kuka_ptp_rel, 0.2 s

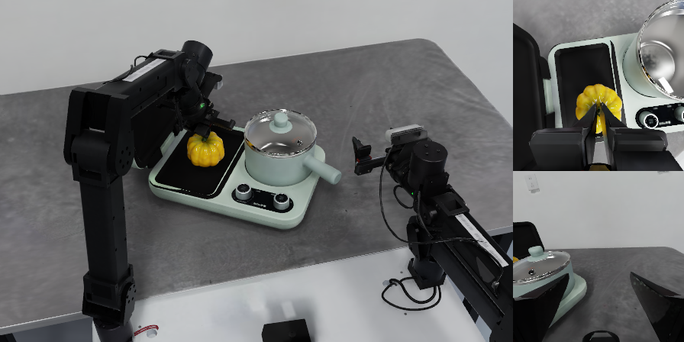R joints 5 0 0 -1 -5 3, 246 -271 169, 98 16 -7, 15 -99 -7, 88. L joints -33 103 88 -51 4 8, 359 70 155, 31 -25 -92, -65 -76 -1, 3. Camera -630 192 963, 71 -17 -68, -23 -97 0

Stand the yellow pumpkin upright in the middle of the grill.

L: PTP_REL {A1 0.84, A2 2.64, A3 2.31, A4 0.16, A5 0.77, A6 1.21}
L: GRIP(0.0)
